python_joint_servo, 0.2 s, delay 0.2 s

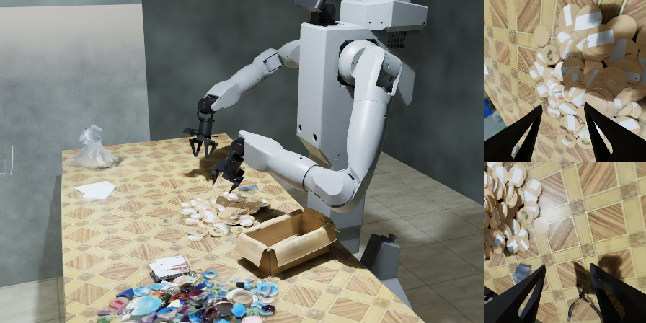R joints 17 -77 9 114 -69 -54 5, 427 -397 133, 23 25 -94, 45 -89 -12, 69. L joints 28 27 -63 -109 -48 27 70, 436 -95 107, 25 -36 -90, -74 52 -41, 66. Camera 1023 1691 894, -33 -88 -34, -94 35 0
right.servo_j([0.288, -1.342, 0.163, 1.981, -1.202, -0.938, 0.090])
right.gripper.move(0.069)
left.servo_j([0.492, 0.472, -1.095, -1.910, -0.839, 0.477, 1.217])
left.gripper.move(0.066)

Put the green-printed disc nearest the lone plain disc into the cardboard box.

right.servo_j([0.025, -1.439, 0.429, 1.925, -1.200, -0.951, 0.200])
right.gripper.move(0.070)
left.servo_j([0.723, 0.251, -1.276, -1.672, -0.861, 0.228, 1.441])
left.gripper.move(0.065)
